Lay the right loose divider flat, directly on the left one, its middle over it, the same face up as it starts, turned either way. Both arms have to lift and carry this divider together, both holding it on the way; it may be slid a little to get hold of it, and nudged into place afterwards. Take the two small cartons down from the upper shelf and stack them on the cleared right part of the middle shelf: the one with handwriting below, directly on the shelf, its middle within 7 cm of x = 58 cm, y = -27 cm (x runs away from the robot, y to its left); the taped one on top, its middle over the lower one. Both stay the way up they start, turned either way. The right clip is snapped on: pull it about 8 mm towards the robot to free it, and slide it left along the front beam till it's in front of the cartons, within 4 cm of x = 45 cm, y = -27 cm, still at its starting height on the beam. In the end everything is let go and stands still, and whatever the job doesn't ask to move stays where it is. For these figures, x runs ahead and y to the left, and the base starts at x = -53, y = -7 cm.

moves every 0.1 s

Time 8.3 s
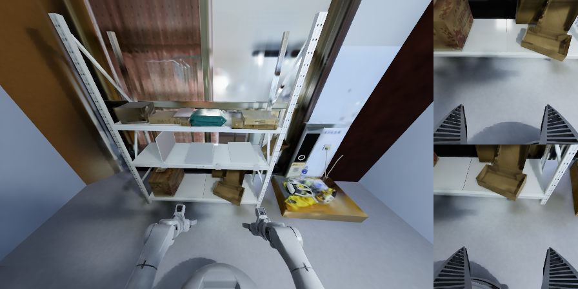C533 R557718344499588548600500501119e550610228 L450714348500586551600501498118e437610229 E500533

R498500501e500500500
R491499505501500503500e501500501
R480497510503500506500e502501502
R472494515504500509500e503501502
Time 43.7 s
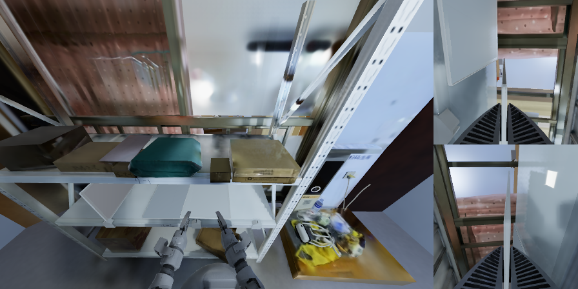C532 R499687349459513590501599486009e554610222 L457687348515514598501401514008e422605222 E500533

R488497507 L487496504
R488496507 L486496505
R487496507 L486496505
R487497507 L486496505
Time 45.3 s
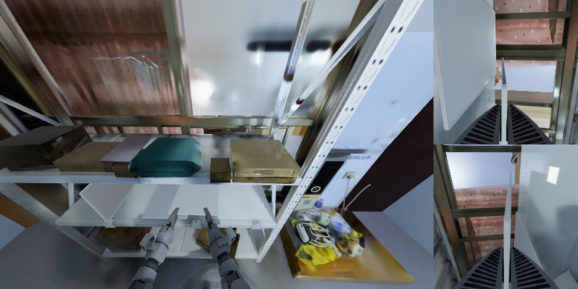C532 R481686353458513590501599486009e541608231 L439686352514513598501401513008e415602226 E500533

R495496504 L494496503
R496496504 L494496502
R496497504 L495496502502499500492
R497497504 L495497502
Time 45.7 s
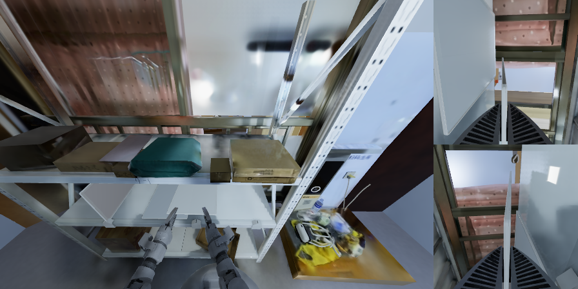C532 R479686354458512590501599487009e540608232 L437686352514513598501401513008e414602227 E500533

R497497504 L496497503
R497496504 L496496503
R497496503 L496496502
R497496503 L496496502
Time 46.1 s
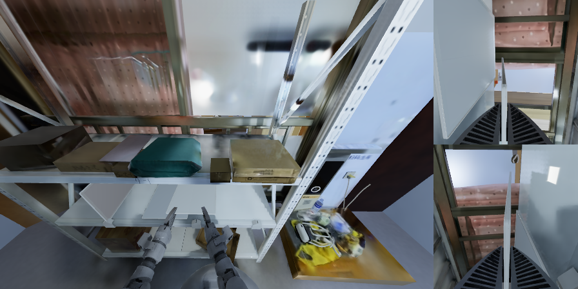C532 R477686354459513590501599486009e539608233 L436686353514513598501401513008e414602227 E500533

R498496503 L497496502
R498496503 L497496502
R498497503 L497497502
R498497503 L497497502
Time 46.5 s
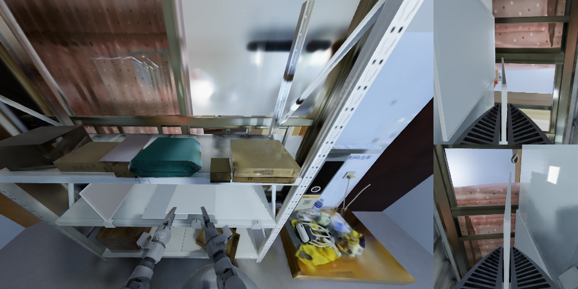C532 R476686355459513590501599486009e538607234 L435686353514513598501401513008e413602228 E500533

R498496503e503501502 L497496502
R498496503e504502502 L497496502
R499497503 L498497502
R499497503 L498497502
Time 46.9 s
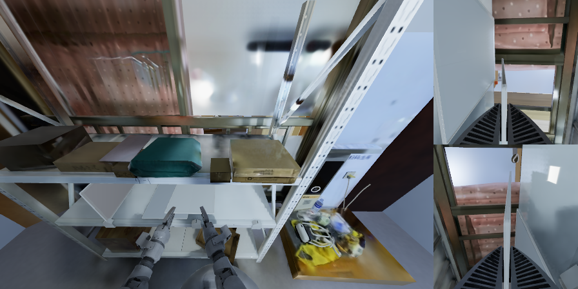C532 R475686355458513590501599487009e539608235 L434686353513513598501401513008e413602228 E500533

R499497503 L498497501
R499496503 L498496501
R500497503 L499496501
R500497503 L499497501
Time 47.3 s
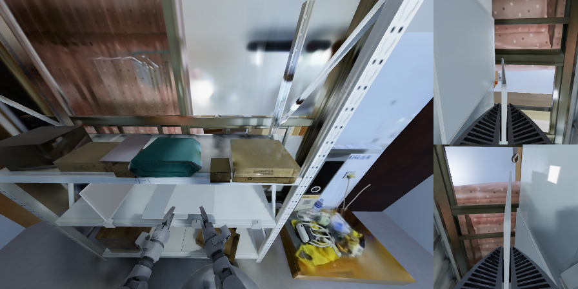C532 R475686355458512590501599487009e538607235 L433686353513513598501401513008e413602228 E500533

R501497503 L500497501
R501497503 L500497501
R501497503 L500497501
R501499502
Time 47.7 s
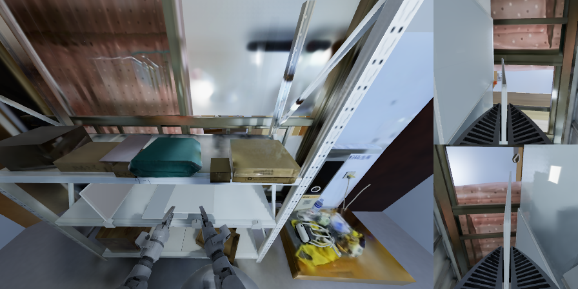C532 R474685355458512590501599487009e538607235 L433685354513512598501401512008e413602228 E500533

R502500501
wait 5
B501504500
B501509500
B502514500
B502518499
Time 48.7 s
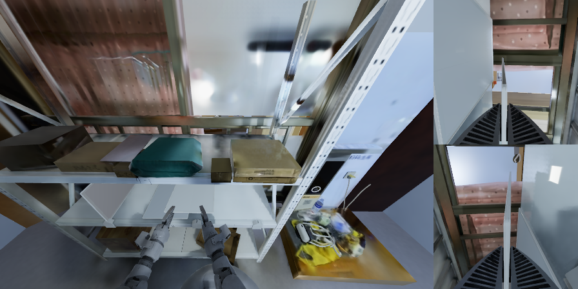C532 R474685355459511590501599488009e537607235 L432685354514512598501401512008e412602228 E500533

B502520499
B502521500
B502521500
B502521499
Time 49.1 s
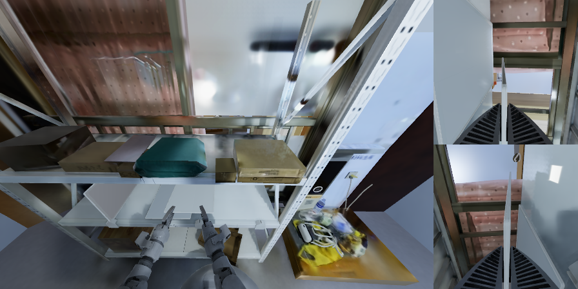C532 R474682360461511591500599488009e535605239 L433682359516512598501401512008e409599234 E500533

B502521499
B502521499
B502521500
B502521500
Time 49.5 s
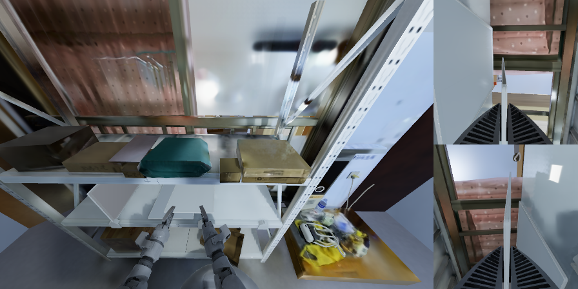C533 R474681358460511591500599488009e535604236 L433681357516512598501401512008e410598232 E500533

B502521500
B502521499
B502521499
B502521499
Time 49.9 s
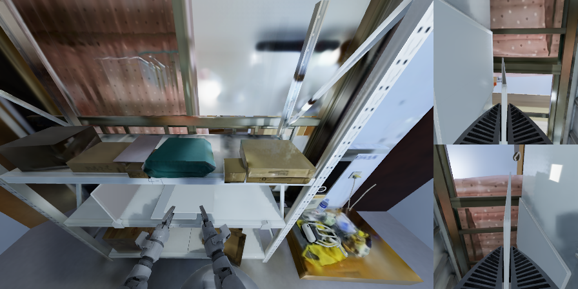C533 R479684353459511591501599488009e541606233 L438684352515512598501401512008e416600227 E500533

B502521500
B502521500
B502521499
B503521499
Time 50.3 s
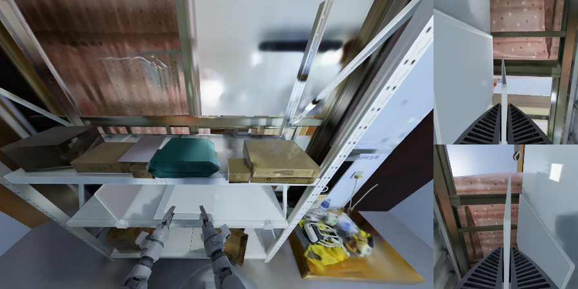C533 R473684358460511591500599488009e534606237 L431684356515512598501401512008e409600231 E500533

B503522500
B503522500
B502522499
B502521499
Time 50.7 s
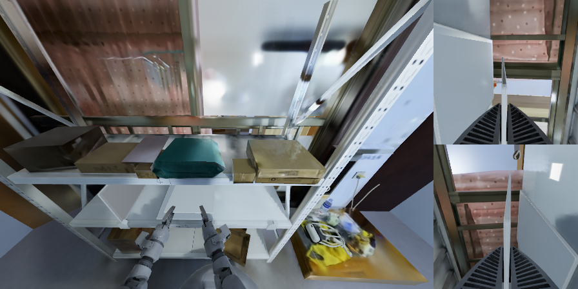C533 R475680357460511591500599488009e537603236 L434680356515512598501401512008e411597231 E500533

B502521499
B502521500
B502521499
B502521499
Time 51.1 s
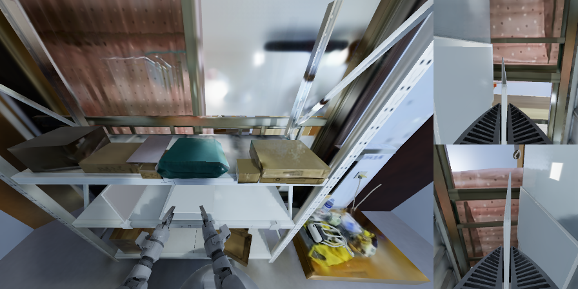C533 R477685355460511591500599488009e538607234 L436684353515512598501401512008e413601229 E500533

B502521499
B502521500
B502521500
B502521499
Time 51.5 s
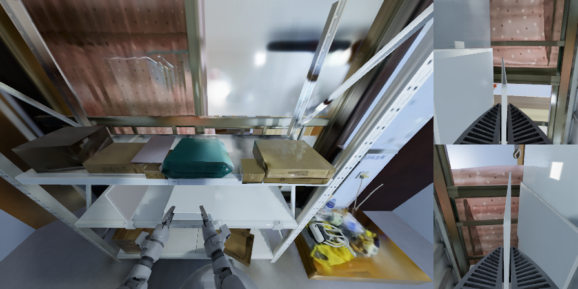C533 R475681357460511591500599488009e537604237 L434681356515512598501401512008e411598231 E500533

B502522499
B502522500
B502522500
B502517500
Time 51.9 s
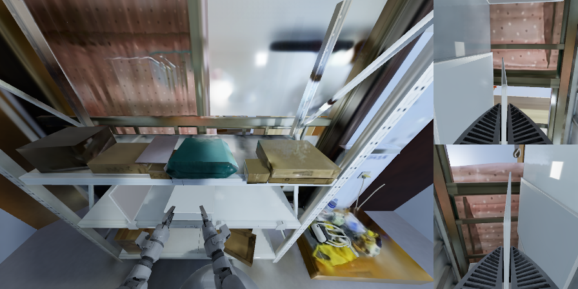C532 R475682358461511591500599488009e535604236 L433682357516511598501401512008e410599233 E500533

B502511499
B502507499
hold
hold
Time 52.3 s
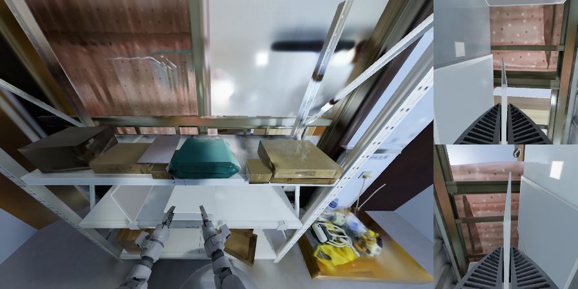C533 R477685356459511591501599488009e540607236 L436684355514511598501401512008e414601230 E500533

hold
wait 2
R498506501498499499491 L498507501498500500492
R495511503496499499491 L495512502496499500492
R493514503495498500491 L493515503495499499492
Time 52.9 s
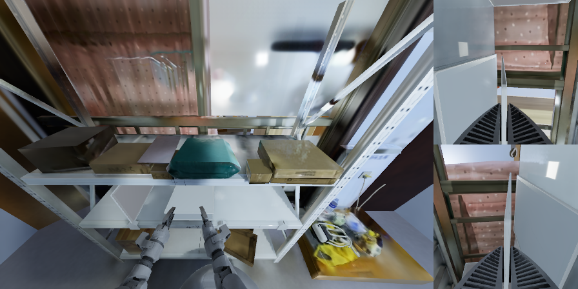C533 R477688357459515590502599484009e540607236 L435688355515515598501401515008e414601230 E500533

R492513503495498500491 L491514504495499499492
R494512502493499500514 L493513504493499500514
R496512501491500500512 L495513503491499500512
R497514498490499500517 L497515500489499500518
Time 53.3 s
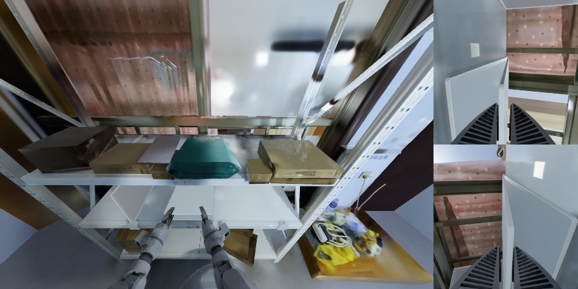C533 R477694358459525588502596473021e541608236 L433693356514525596500403525020e412600229 E500533

R494513496489499501509 L500517498487500499509
R495510497490499501505 L501514498489500499505
R494510497490499500509 L501513498490500500509
R494512497489498500508 L500516499488500500509
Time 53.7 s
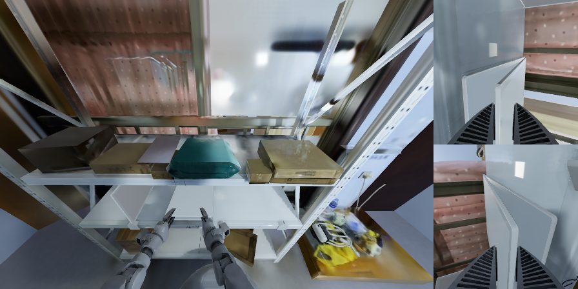C533 R477700358460539583503591458032e544608232 L434698356514540591500409541030e410598227 E500533

R494509498491498501500 L499513499490500499506
R494506499496499501500 L500511499495500499500
R494507498 L501512499
R493504493 L503509494
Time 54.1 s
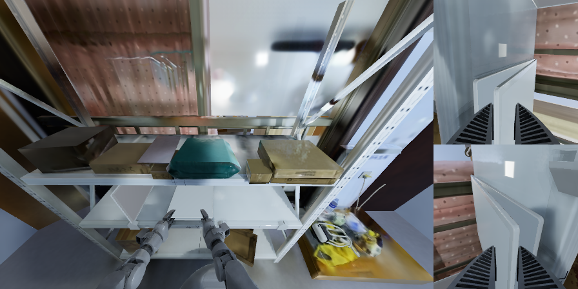C533 R477703357460544580502588453034e544609232 L432702355514546588499411546033e409597227 E500533

R493500488 L504504488
R493499483 L504504483
R494499482 L502504483
R494499482 L501503483
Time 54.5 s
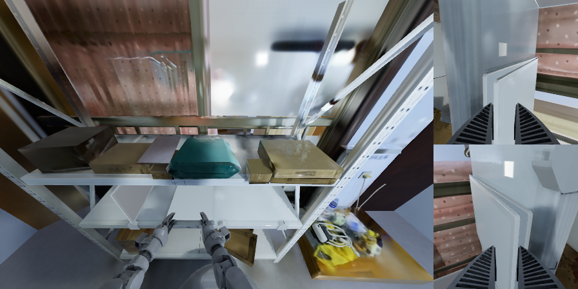C533 R477704352460544580502588453034e545608229 L434702350514545588498411546033e409597224 E500533

R494499482 L501503483
R494499482 L501504483
R494499482 L501504484
R494498488 L501503489
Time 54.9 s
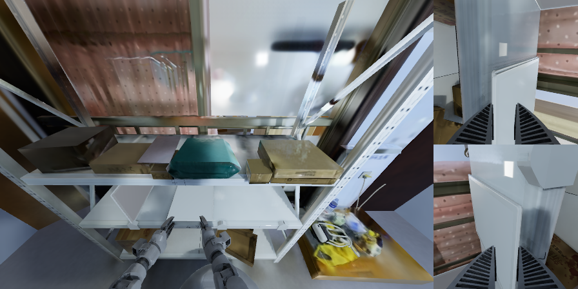C533 R477704347460544580502588453034e546608224 L434703344514545588498411546034e408595220 E500533

R494496488501498500506 L501500489499500501506
R494493486501498500506 L500498487500500501506
R494493483 L501498484
R494495486 L501499488
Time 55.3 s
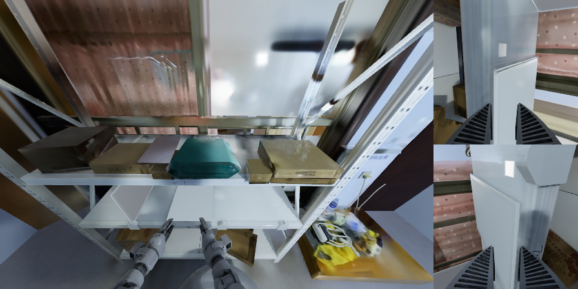C533 R478702343459543580502588453039e547607220 L434701341514545588498411546038e408594217 E500533

R494496489502495493508 L501499491498500500509
R494495491505492487508 L501498492498500500509
R496493492507491485512 L501499491498500500512
R496494492506491485509 L500499491498500500509
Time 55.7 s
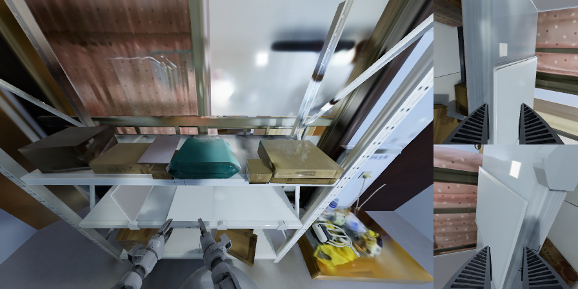C533 R477700340459545580519589459050e550607217 L434699338514546588499411546048e407592214 E500533

R496494492506491485512 L500499492498500500513
R496493492506491484508 L500499492498500500510
R496494493506491484512 L500498491498500500513
R496493494507491485509 L500498491498500500509
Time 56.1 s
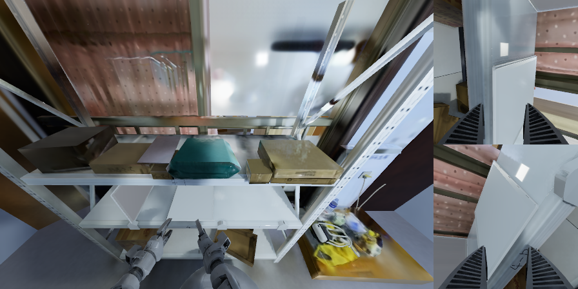C533 R477698336461548579546584472066e555608216 L434696335515547587499412547065e406590211 E500533

R497493494507491485512 L500499491498500500512
R497493494506491485509 L500499491498499500509
R496493494506491485512 L500499491498499500513
R496493494507490485508 L500499491498500499510
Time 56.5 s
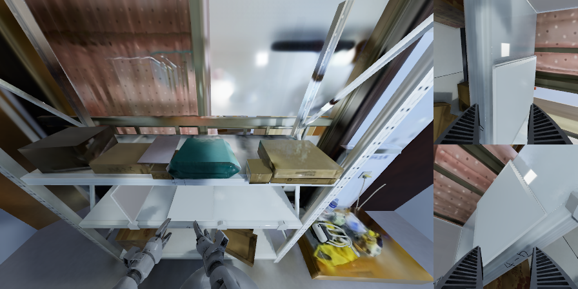C533 R477696334463549578566573485080e560608216 L434694333514548587499412548079e405587208 E500533

R496493494507490484512e516502506 L500498492498500499513
R496494493506491484509 L502498491498500500509
R496493494506491485512 L502499491498500500512
R495494493506490485509 L500499491498500500509
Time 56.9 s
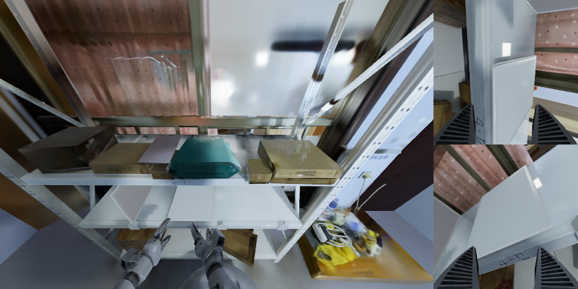C533 R477693332465551579582557500095e566609217 L434692331514549586499413549093e404585206 E500533

R496495493506490484512 L500498492498500500513
R496495493506490484509 L500499491498499500510
R495497495504494491505 L500501494498499499506
R496499497501497497500 L500503496
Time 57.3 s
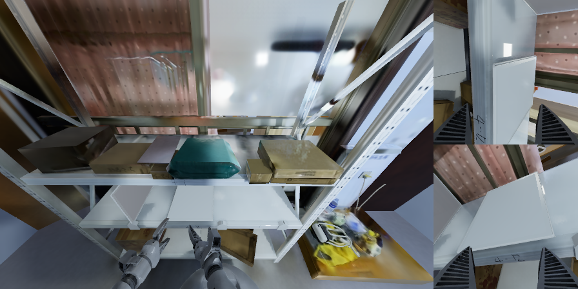C533 R477692330466551579590543510104e569609218 L434691329514549586499413550103e403583204 E500533

R496500497 L501503498
R495500497 L502503498
R495501497 L502503498
R495501497 L502502498
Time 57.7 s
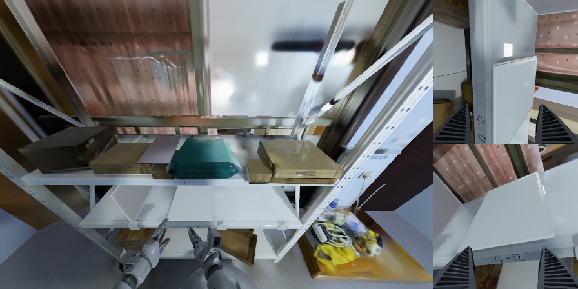C533 R477692330466551579590543511104e570609218 L434691328514550586499414551103e403583204 E500533

R497501498 L501502499
R498501499
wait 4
B499497500
B496493500
B493489500
B491485500
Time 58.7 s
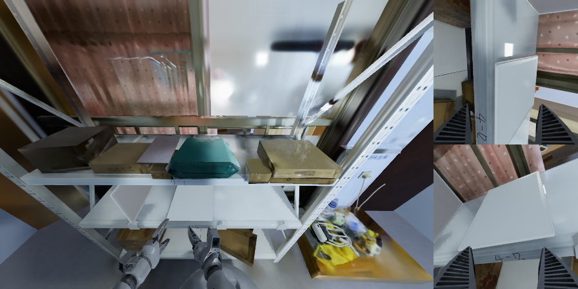C533 R477692330465552578590543512104e570609218 L435692328514550585498414551103e404583204 E500533

B489483500
B489482500
B488482500
B488482500
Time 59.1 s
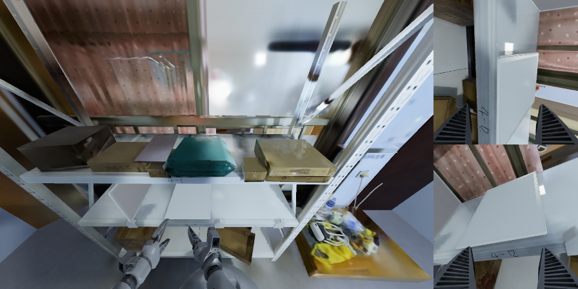C533 R481690331466552579590543511104e573608219 L439690330515550585499414551103e407582206 E500533

B488482500
B488481500
B488481500
B488481500
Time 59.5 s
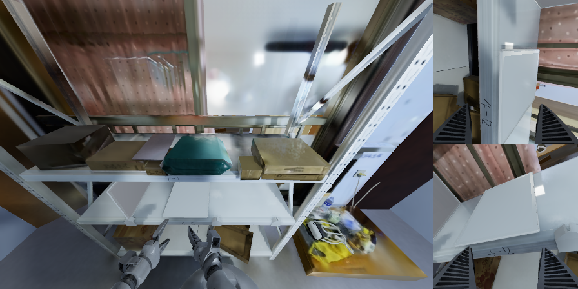C533 R475688333465551578590543512104e568606222 L433688332514550585498414551103e402580207 E500533

B488482500
B488482500
B488482500
B488482500
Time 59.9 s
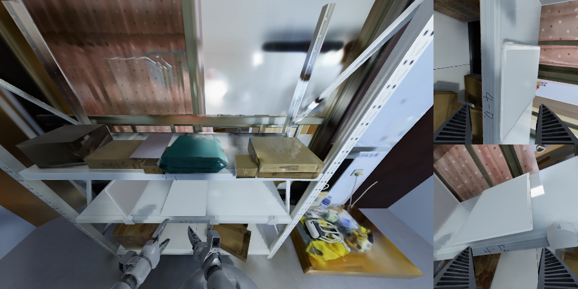C533 R475696328465551578590543512104e569613217 L433696327514550585498414551103e402588202 E500533

B488482499
B488482500
B488482500
B488482500
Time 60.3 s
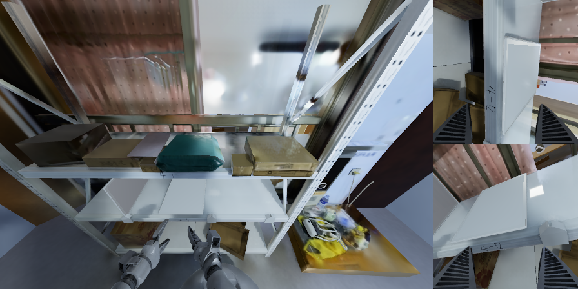C532 R472689328465551578590543512104e565606217 L430689326514550585498414551103e399580202 E500533

B489482499
B489481499
B489481500
B488481500
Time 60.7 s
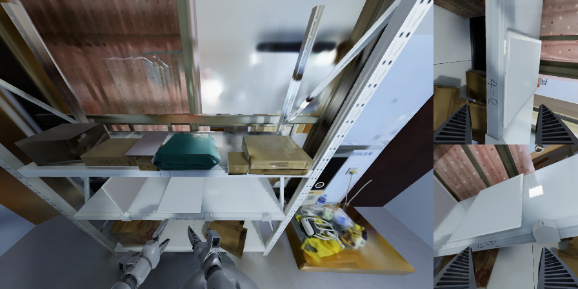C532 R476690330466551578590543511104e569607218 L434689328514550585499414551103e403581204 E500533

B488482500
B488482500
B488482500
B488482500
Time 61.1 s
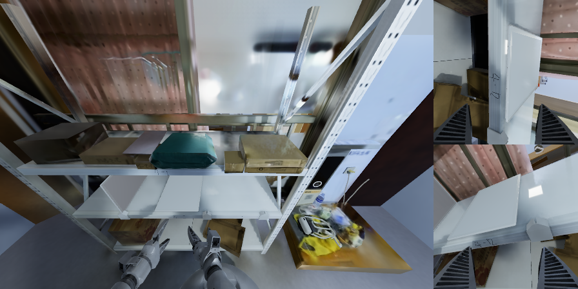C532 R478692328465551578590543512104e572610218 L436692326513550585498414551103e406584202 E500533

B488482499
B488482499
B488482500
B488482500
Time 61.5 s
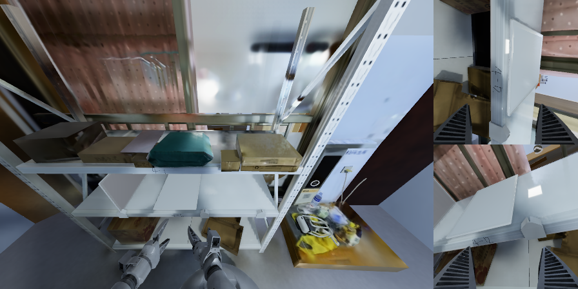C533 R476688328466551579590543511104e569605216 L434688326515550585499414551103e403579202 E500533

B488481500
B488481500
B488481500
B488482500
